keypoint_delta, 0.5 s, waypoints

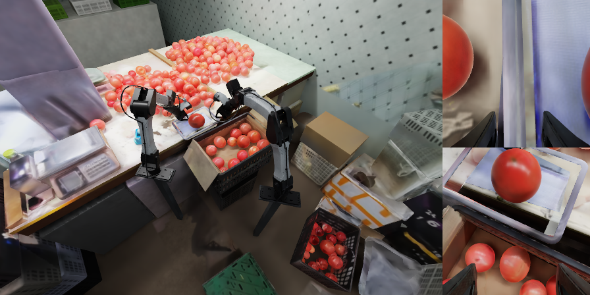R -6 686 803, -57 76 31, 48 -1 88, 62. L -245 853 952, 47 81 34, 57 1 -82, 36. Camera 891, 0 78 62, 100 0 0

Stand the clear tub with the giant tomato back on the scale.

R500500500502499503497499495 L499500498495502501500503493
